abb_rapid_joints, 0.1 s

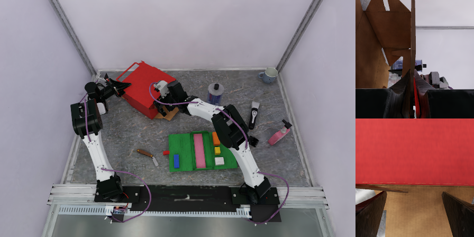R joints 39 135 102 -3 -12 -9, 456 115 53, 47 66 -58, 81 -58 0, 86. L joints 18 138 81 58 65 -91, 542 301 124, 68 -73 0, 0 0 100, 2. Camera -153 -5 970, 50 4 -87, 2 -100 -4
T_ROB_R: MoveAbsJ [39.2,135.5,101.9,-2.7,-11.6,-8.5], vmax, fine, tool0;
T_ROB_R: g_MoveTo 86.2;
T_ROB_L: MoveAbsJ [18.0,138.2,81.3,58.3,64.9,-91.4], vmax, fine, tool0;
T_ROB_L: g_MoveTo 2.5;

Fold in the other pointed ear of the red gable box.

T_ROB_R: MoveAbsJ [38.6,132.5,100.8,-4.6,-11.9,-8.7], vmax, fine, tool0;
T_ROB_L: g_MoveTo 0.0;
